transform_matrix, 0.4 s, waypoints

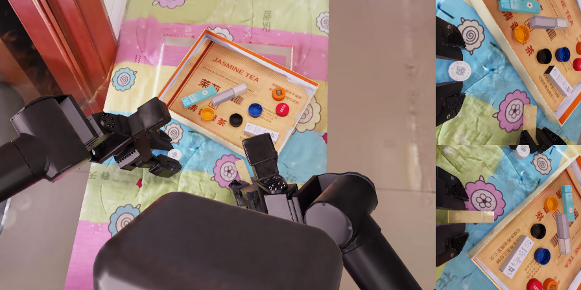R 383 -27 27, 49 24 -84, 42 -91 -1, 17. L 429 141 21, 24 -49 -84, -89 -45 1, 29. Camera 51 3 1002, 39 4 -92, 10 -99 0
right matrix: 0.763 0.425 0.487 0.383 0.351 -0.905 0.240 -0.027 0.543 -0.012 -0.840 0.027; gripper: 0.017
left matrix: 0.382 -0.893 0.239 0.429 -0.746 -0.450 -0.490 0.141 0.545 0.009 -0.838 0.021; gripper: 0.029

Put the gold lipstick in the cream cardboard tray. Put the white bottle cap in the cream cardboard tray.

right matrix: 0.758 0.424 0.495 0.386 0.355 -0.906 0.233 -0.029 0.547 -0.001 -0.837 0.069; gripper: 0.002
left matrix: 0.383 -0.890 0.249 0.433 -0.743 -0.456 -0.490 0.140 0.550 0.003 -0.835 0.065; gripper: 0.016
